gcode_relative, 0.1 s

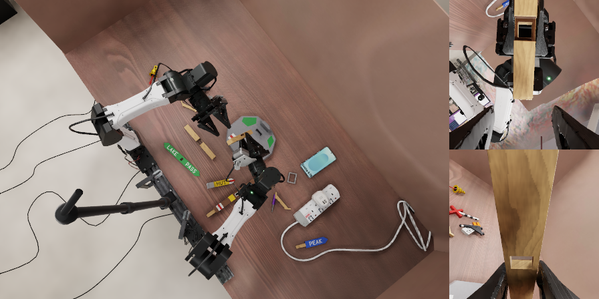R 361 0 262, 25 96 -12, 77 -12 62, 22. L 305 54 344, 6 -96 -28, 78 -12 61, 50. Camera 181 -132 1406, 8 12 -99, 81 -58 0

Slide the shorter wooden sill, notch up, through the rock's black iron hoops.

T1 G91 G1 X0.0 Y0.0 Z0.0 A0.1 B0.4 C-0.2 S10.6
T2 G91 G1 X0.0 Y0.0 Z0.0 A0.0 B0.0 C0.0 S49.7
